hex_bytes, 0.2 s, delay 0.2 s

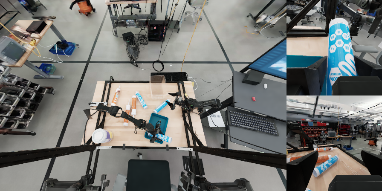R 225 811 355, -91 -11 41, 41 -2 91, 80. L 163 946 18, 83 28 -48, -44 -21 -88, 47. Camera 1031, -1 91 42, 100 1 0

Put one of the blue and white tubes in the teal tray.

80080080080080080000080A8077FB7FC8018083E1
